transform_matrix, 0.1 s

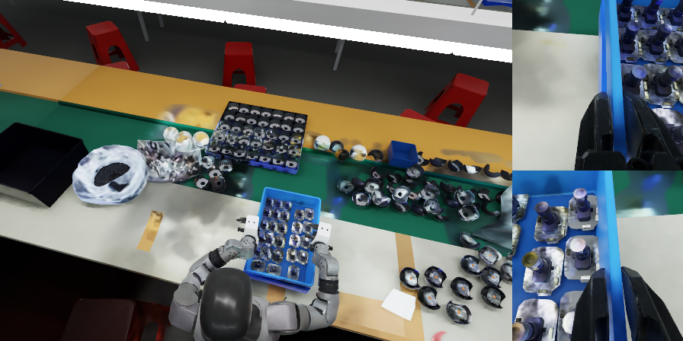R 342 -303 134, 80 -11 -59, -19 -98 -7, 11. L 352 -53 137, 79 -20 -57, -19 -98 7, 11. Camera -130 -46 1120, 62 0 -79, 5 -100 3
right matrix: 0.576 -0.186 0.796 0.342 -0.163 -0.980 -0.111 -0.303 0.801 -0.066 -0.595 0.134; gripper: 0.011
left matrix: 0.575 -0.195 0.794 0.352 -0.059 -0.979 -0.197 -0.053 0.816 0.066 -0.575 0.137; gripper: 0.011

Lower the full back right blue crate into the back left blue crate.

right matrix: 0.576 -0.176 0.798 0.342 -0.162 -0.982 -0.100 -0.300 0.801 -0.072 -0.594 0.130; gripper: 0.000
left matrix: 0.577 -0.182 0.797 0.354 -0.056 -0.981 -0.183 -0.050 0.815 0.061 -0.576 0.132; gripper: 0.000
